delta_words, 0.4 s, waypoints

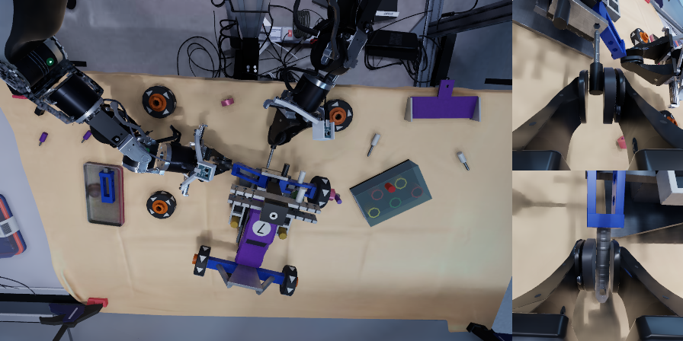R -85 625 -210, 77 56 -32, -30 -13 -95, 12. L 29 586 -142, -45 26 -86, -75 -63 19, 11. Camera 679, -2 94 -34, 100 2 0

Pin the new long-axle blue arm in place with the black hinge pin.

R left 1 down 1 tipaway 0 close 12 L right 0 close 11
